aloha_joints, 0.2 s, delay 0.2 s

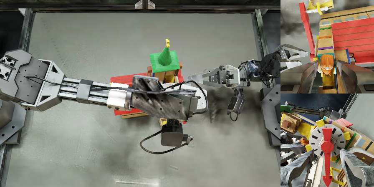R joints -43 16 71 -53 -87 -115, 75 -138 128, -15 99 0, 44 7 -89, 44. L joints -11 42 -45 31 98 86, 23 -66 175, 50 0 -86, 2 100 0, 34. Camera -267 12 839, 38 0 -92, 1 -100 0
[-0.192, 0.732, -0.781, 0.550, 1.718, 1.495, 0.62, -0.743, 0.283, 1.245, -0.927, -1.525, -2.011, 0.82]

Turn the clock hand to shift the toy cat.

[-0.209, 0.745, -0.836, 0.553, 1.751, 1.503, 0.63, -0.743, 0.283, 1.245, -0.927, -1.525, -2.011, 0.81]
